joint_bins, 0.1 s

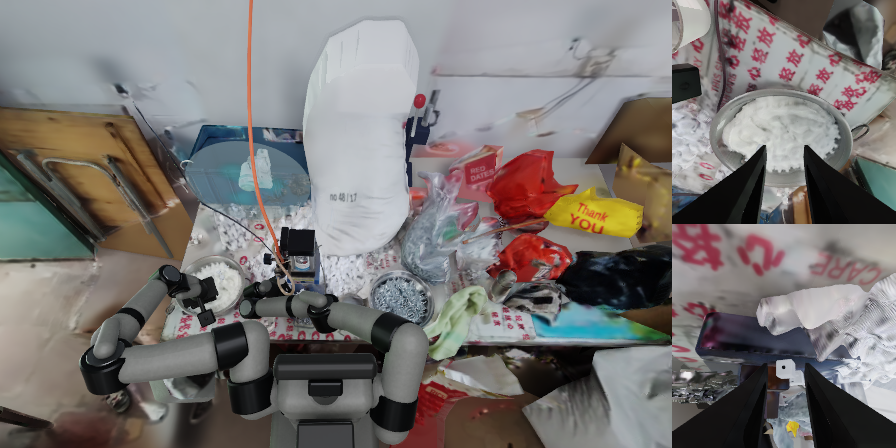R joints -37 -42 -110 -30 -43 70 -97, 380 125 52, 13 -56 -82, 98 22 1, 30. L joints -32 104 -43 -120 -46 -43 -36, 318 380 173, 11 0 -99, -41 91 -4, 30. Camera -156 1 1302, 56 -3 -83, -2 -100 3

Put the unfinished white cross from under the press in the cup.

128 129 129 128 128 128 128 25 128 128 128 128 128 128 128 90
